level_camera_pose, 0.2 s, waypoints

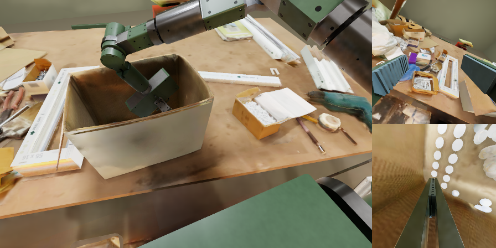R -55 451 466, 39 87 32, -75 50 -44, 0. L -563 102 86, -33 36 87, 84 -31 45, 86. Base. Head -21 49. Camera 493, 1 75 66, 100 -1 0
R486613366539587532425550456000 L359526271467536587584469545086 B500500500 E500500

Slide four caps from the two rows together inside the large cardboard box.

R486615366538587532425550456000 E500499
